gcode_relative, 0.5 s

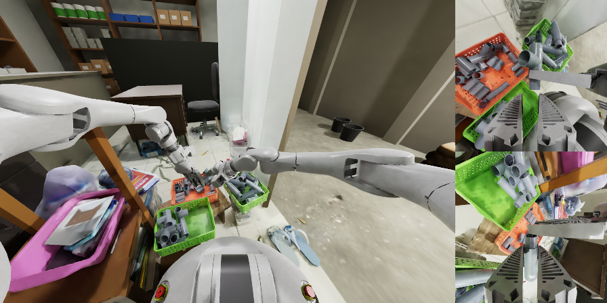R 578 131 225, 39 59 -71, 28 65 70, 36. L 531 175 230, -3 -37 -93, -35 -87 36, 42. Base. Camera 39 23 759, 84 0 -54, 0 -100 0

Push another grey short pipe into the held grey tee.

T1 G91 G1 X-13.0 Y-23.4 Z2.6 A-4.0 B-9.7 C14.6 S0.0
T2 G91 G1 X32.3 Y44.2 Z-13.7 A6.7 B-6.5 C12.1 S43.1
M100 (base) 0.0 0.0 0.1
